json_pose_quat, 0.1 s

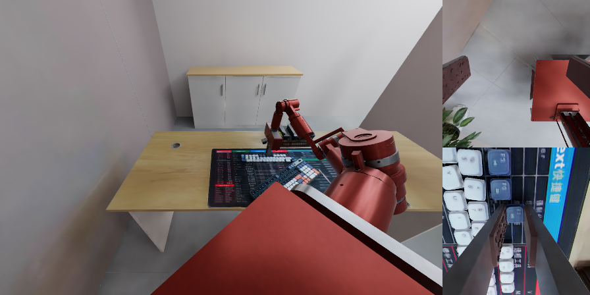R 427 -684 17, 0 0 -100, 77 -64 0, 15. L 445 412 78, -2 0 -100, 0 -100 0, 94. Base. Head -40 40. Camera 93 -36 631, 59 -49 -64, -65 -76 0
{"right": {"position": [0.427, -0.684, 0.017], "rotation": [0.000, -0.905, -0.425, -0.001], "gripper": 0.015}, "left": {"position": [0.445, 0.412, 0.078], "rotation": [0.002, 1.000, 0.000, -0.008], "gripper": 0.094}, "base": [0.000, 0.000, 0.000], "head": [-0.697, 0.697]}

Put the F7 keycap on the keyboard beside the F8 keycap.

{"right": {"position": [0.427, -0.683, 0.023], "rotation": [0.002, -0.904, -0.427, -0.002], "gripper": 0.000}, "left": {"rotation": [0.003, 1.000, 0.000, -0.008]}, "head": [-0.695, 0.696]}
